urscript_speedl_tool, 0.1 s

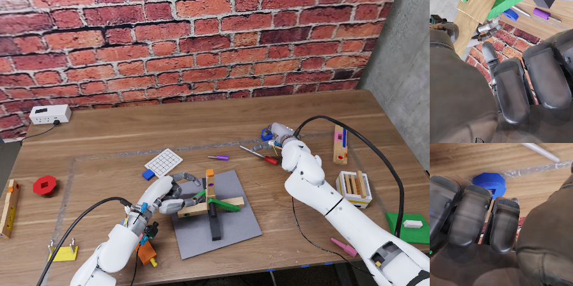R 163 799 672, -38 91 19, -57 -7 -82, 76, tips -69 -123 232, -66 -212 232, -26 -147 132, -5 -150 127, 11 -158 120. L -48 740 447, 85 50 15, -17 0 98, 31, tips -74 148 217, -72 188 217, -34 149 119, -14 153 120, 4 157 115. Camera 873, 0 76 65, 100 0 0

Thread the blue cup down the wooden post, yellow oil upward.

speedl(in_tool([0.004, -0.145, 0.035, 0.30, 0.24, 0.38]), a=5) # right
rq_move(40) # right
set_thumb([0.000, 0.000, 0.000]) # right
set_index([0.000, 0.000, 0.000]) # right
set_middle([0.000, 0.000, 0.000]) # right
set_ring([0.000, 0.000, 0.000]) # right
set_little([0.000, 0.000, 0.000]) # right
speedl(in_tool([0.000, 0.000, 0.000, 0.00, 0.00, 0.00]), a=5) # left
rq_move(162) # left
set_thumb([0.000, 0.000, 0.000]) # left
set_index([0.000, 0.000, 0.000]) # left
set_middle([0.000, 0.000, 0.000]) # left
set_ring([0.000, 0.000, 0.000]) # left
set_little([0.000, 0.000, 0.000]) # left
